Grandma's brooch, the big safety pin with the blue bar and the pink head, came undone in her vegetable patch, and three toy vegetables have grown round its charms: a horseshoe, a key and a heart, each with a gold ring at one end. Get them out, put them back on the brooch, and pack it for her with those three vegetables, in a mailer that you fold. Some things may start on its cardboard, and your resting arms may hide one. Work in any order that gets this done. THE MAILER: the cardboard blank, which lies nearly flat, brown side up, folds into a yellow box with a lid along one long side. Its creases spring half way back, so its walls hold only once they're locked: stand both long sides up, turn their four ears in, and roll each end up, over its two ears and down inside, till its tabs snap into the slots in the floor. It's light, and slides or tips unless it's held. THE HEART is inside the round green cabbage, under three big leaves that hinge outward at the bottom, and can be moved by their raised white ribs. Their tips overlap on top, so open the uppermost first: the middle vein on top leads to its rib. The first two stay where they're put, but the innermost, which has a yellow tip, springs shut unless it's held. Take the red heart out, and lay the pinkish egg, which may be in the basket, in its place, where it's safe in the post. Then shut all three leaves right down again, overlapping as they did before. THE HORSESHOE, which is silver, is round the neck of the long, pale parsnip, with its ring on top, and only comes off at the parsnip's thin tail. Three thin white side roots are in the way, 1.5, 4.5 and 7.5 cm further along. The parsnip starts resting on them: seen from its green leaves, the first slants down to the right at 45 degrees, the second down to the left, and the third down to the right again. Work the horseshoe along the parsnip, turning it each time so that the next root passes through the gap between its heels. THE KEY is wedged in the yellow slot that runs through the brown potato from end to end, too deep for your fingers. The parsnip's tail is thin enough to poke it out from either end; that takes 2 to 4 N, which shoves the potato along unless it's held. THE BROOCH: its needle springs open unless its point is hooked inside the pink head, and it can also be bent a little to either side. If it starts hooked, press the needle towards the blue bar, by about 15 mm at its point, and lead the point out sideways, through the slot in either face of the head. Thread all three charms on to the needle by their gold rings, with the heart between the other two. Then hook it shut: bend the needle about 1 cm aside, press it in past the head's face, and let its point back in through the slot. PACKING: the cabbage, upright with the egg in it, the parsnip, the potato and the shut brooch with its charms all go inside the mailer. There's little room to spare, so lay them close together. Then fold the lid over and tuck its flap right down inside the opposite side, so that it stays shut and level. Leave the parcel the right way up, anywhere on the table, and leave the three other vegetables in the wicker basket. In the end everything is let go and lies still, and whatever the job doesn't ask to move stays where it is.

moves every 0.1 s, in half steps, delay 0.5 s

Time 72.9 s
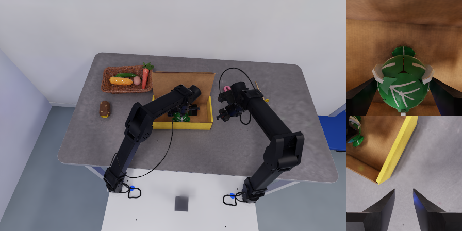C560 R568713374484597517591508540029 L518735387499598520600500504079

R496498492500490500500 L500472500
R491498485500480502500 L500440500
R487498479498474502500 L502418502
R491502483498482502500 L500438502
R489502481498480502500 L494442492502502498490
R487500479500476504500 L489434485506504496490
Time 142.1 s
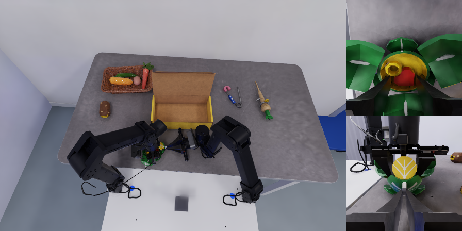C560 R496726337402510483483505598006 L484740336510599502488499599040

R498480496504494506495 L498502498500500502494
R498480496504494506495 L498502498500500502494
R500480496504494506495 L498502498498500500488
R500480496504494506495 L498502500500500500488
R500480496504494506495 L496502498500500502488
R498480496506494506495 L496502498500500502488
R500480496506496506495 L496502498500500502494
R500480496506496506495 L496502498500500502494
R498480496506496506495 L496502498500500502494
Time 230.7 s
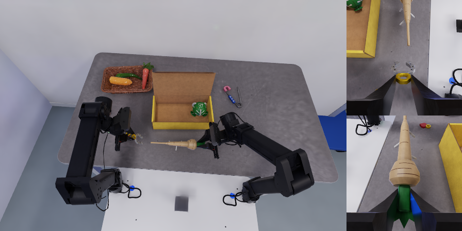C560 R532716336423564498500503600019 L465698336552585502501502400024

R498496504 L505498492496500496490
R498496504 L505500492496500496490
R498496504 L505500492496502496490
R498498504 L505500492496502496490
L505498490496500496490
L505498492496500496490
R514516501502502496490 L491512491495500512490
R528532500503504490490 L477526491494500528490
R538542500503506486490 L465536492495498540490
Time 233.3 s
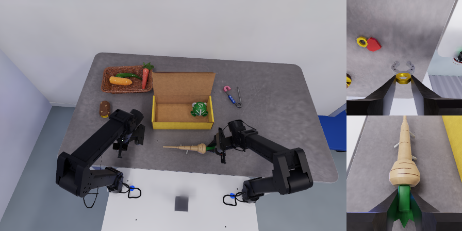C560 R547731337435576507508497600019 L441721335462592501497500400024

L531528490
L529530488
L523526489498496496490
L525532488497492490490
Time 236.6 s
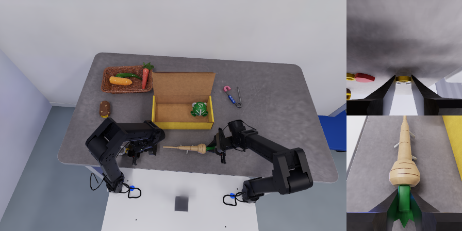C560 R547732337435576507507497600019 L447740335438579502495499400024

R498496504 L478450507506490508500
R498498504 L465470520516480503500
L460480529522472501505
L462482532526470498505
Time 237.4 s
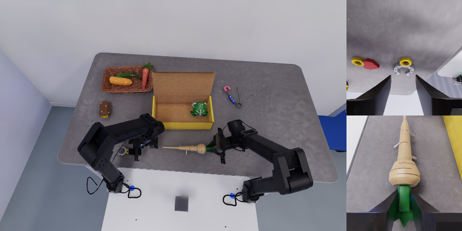C560 R546731336435576506507497600019 L450731337447584499508504400040

L464484532522468497505
L464484534520466497500
L464486532520466495505
L464486532520466495500
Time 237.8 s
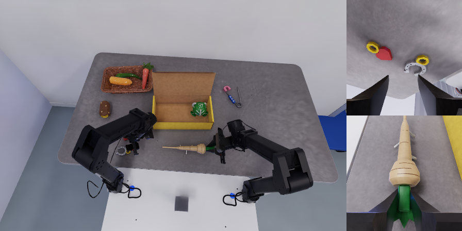C560 R546731337435576507507497600019 L446730343452588501530517406047

L464486534518466493505
L464486536518464493500
L464488534516464493505
L462488534515464491500
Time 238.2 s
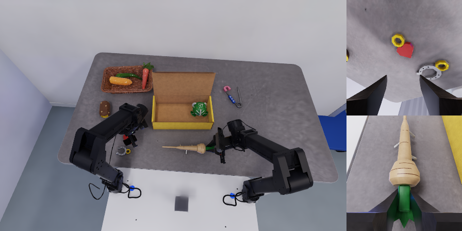C560 R546731337435576507507497600019 L441728351458590504551527419052

L460486537513464491506
L460486539513464491500
L460488541511464489506
L458488541511462487500
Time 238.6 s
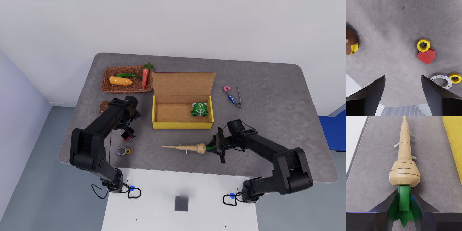C560 R546731337435576507507497600019 L436727358465593506571531436058

L457488543509462487506
L457486545509464487505
L455488545507464486507
L455488543505464484505
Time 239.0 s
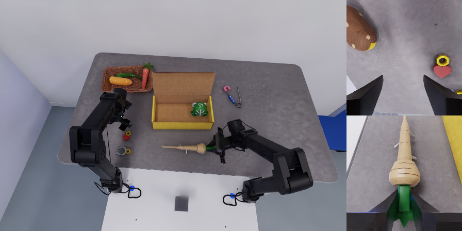C560 R546731337435576507507497600019 L431725367473596508586528458065

L456490541503466484505
L462492532499470486500
L467494524497476490500
L478498507496486496500
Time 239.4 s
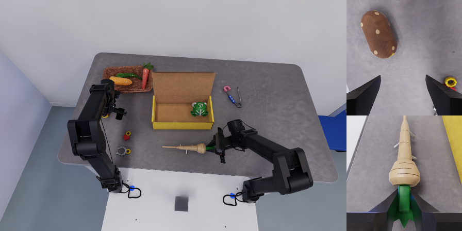C560 R546731337435576507507497600019 L423722380483598512597518484074

L484506503496490498500
L484514505496490498500
L480516505496490498500
L480512505496490500500
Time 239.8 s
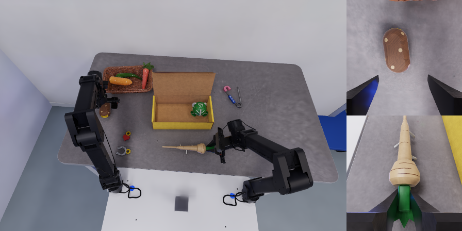C560 R546731337435576507507497600019 L418720388492599514600508502078

L482510505496492500500
L484510503496492500500
L484510501496492500500
L484510503496494500500
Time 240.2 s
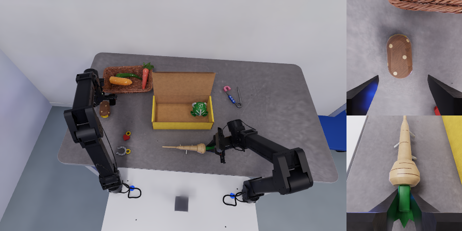C560 R546731337435576507507497600019 L416721391496599514600503508078

L486508499496496502500
L490506495494496504500
L490504493494498506500
L491504491494498506500
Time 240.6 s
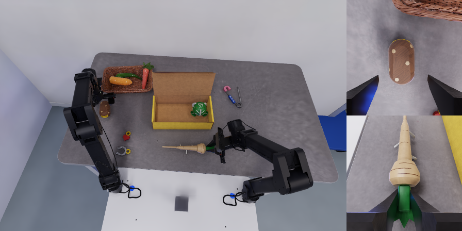C560 R546731337435576507507497600019 L414723394499599515599499513078

L491504491494498506500
L491504491494498506500
L491504491494500506500
L491504491494500506500
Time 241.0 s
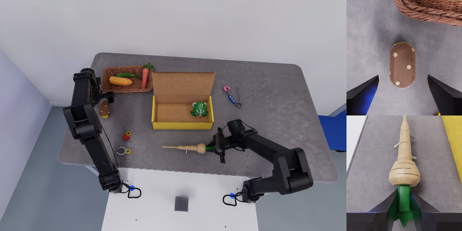C560 R546731337435576507507497600019 L413724395500599515599498515078

L491504489494500506500
L491504489492498506500
L491504489492498504500
L491502489492500506500
L491504489494500506500
L491504489494498506500
L491504491494498506500
L491502489494500506500
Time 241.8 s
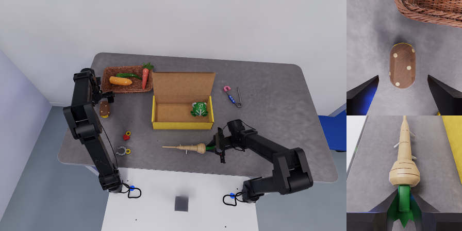C560 R546731337435576507507497600019 L413724395500599516599498515078

L491502489494500506500
L488522495492500506500
L486538499492498506500
L486542497492498506500
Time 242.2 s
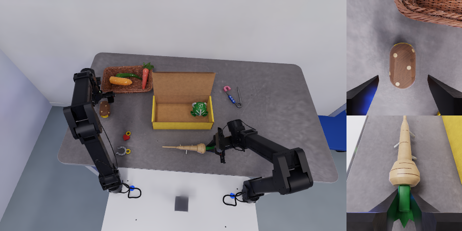C560 R546731337435576507507497600019 L413724395500599515599498515078

L488536493492500506500
L490530493494500506500
L489530491492498506500
L489526491492498506500
L489524491492500506500
L489520491492500506500
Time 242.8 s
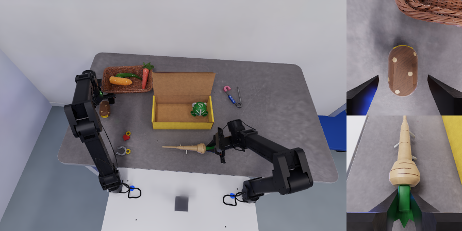C560 R546731337435576507507497600019 L413729396500599515599497515078

L489520489493500508500
L491522487493498508500
L491518487493498508500
L491512489492500506460
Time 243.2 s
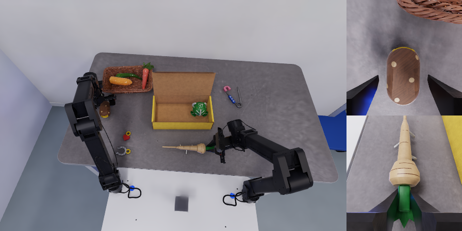C560 R546731337435576507507497600019 L413733397500599515599497515078

L489508489492500506460
L489508489492500506460
L489506489492498506460
L489506489492498506460
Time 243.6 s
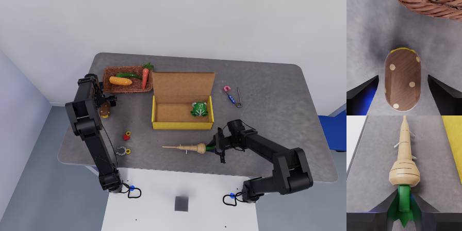C560 R546731337435576507507497600019 L413736397500599514599498515078

L489506489492498506460
L491506489494500506490
L491506489494500506490
L489506489494500506490
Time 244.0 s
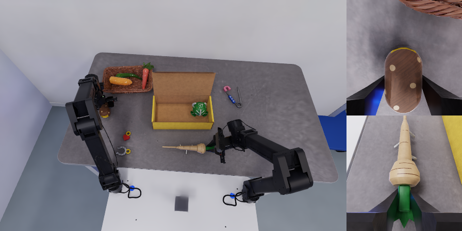C560 R546731337435576507507497600019 L413736397500599514599498515056

L489506489492498506490
L489506489492498506490
L489506489492498506490
L489506489492500506490
L489506489494500506490
L489506489494498506490
L489506489494498506490
L489506489494498506490
L489506489494500506490
L489506489494500506490
L503468478492508506490
L514432467490516507490
L533440452490528507490
L545472443490534507490
L535500448488528507490
L535502450490530507490
L539500447494534506490
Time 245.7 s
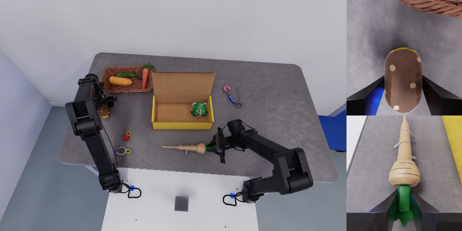C560 R546731337435576507507497600019 L414733396500599513599498512056

L529500458494528506490
L531500458494530504490
L537502450494536504490
L529500458494528504490
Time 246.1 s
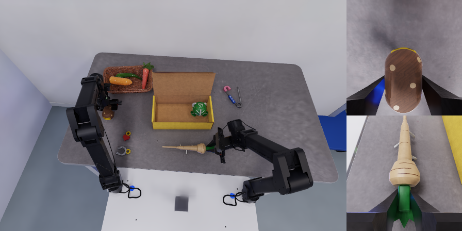C560 R546731337435576507507497600019 L423728387502600509600498494056

L530500460494530504490
L537500452494536506490
L547500443494544504490
L546502441494546504490
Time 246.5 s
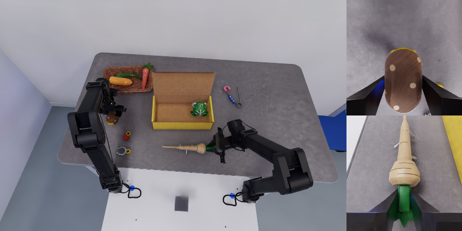C560 R546731337435576507507497600019 L431728379504600508597498475056

L545502443494546504490
L543502445496546504490
L541502445496544502490
L541502447496544502490
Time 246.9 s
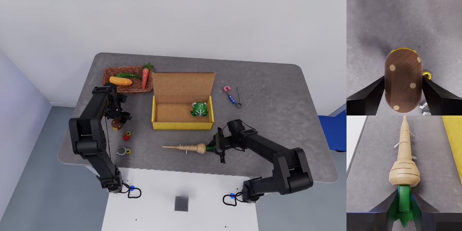C560 R546731337435576507507497600019 L440728372506600506589497455056

L539502449496544502490
L537502450496546504490
L535502452498546504490
L535502452498544502490
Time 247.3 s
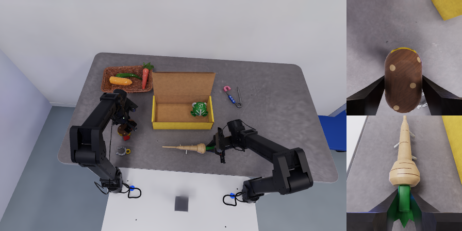C560 R546731337435576507507497600019 L450728362508600503573496431056

L533500454498544502490
L533500456498544502490
L531502456500544502490
L525504458500540502490
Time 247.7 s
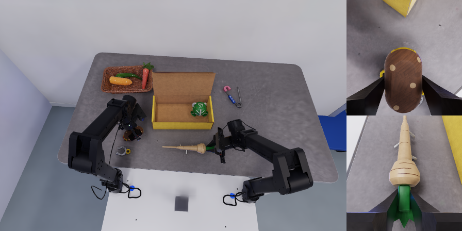C560 R546731337435576507507497600019 L459728353510600501550496414056

L514502471500528504490
L509510481498520504490
L505516486500516504490
L505516488500514504490
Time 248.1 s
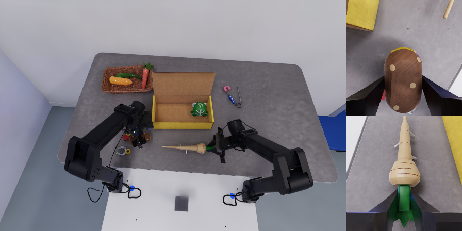C560 R546731337435576507507497600019 L468729346512599499524496403056

L503512490500512504490
L501512492500512504490
L500514492498510506490
L501512492498510506490
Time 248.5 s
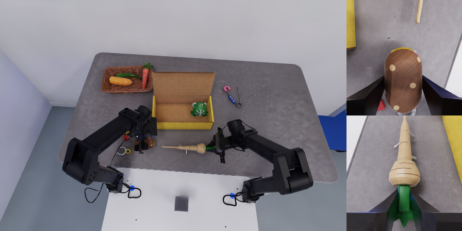C560 R546731337435576507507497600019 L472730341512599497507496400056

L501512492500510504490
L496508492500506504490
L492504495500504504490
L490500495
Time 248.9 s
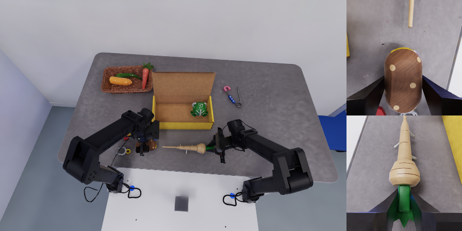C560 R546731337435576507507497600019 L474732340513599496500496400056

L490500495498502506490
L490500495498502506490
L490500495498500506490
L492500497
